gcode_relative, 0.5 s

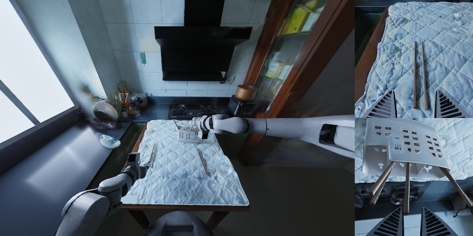R 685 -97 249, 81 22 -54, -18 97 14, 27. L 435 232 101, 75 0 -67, 0 -100 0, 60. Base. Camera 53 23 699, 84 0 -55, 0 -100 0

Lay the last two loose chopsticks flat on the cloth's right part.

T1 G91 G1 X-59.7 Y-18.1 Z49.7 A21.1 B9.1 C-13.0 S28.2
T2 G91 G1 X0.0 Y0.0 Z0.0 A0.0 B0.0 C0.0 S61.4
